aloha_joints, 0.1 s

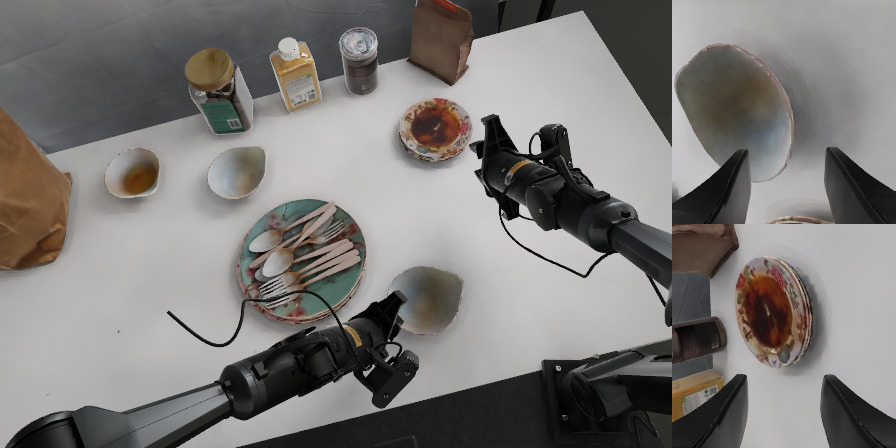R joints 21 84 -37 1 1 87, 373 -258 135, 74 9 -66, -66 -8 -75, 40. L joints -69 91 -47 16 18 72, 156 -38 86, 25 -47 -84, -39 75 -54, 37. Camera -19 -13 838, 44 1 -90, -23 -97 -12
[-1.209, 1.580, -0.815, 0.273, 0.321, 1.258, 0.37, 0.368, 1.467, -0.654, 0.014, 0.024, 1.523, 0.40]

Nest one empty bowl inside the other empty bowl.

[-1.202, 1.607, -0.810, 0.291, 0.289, 1.241, 0.36, 0.368, 1.467, -0.654, 0.012, 0.024, 1.524, 0.40]
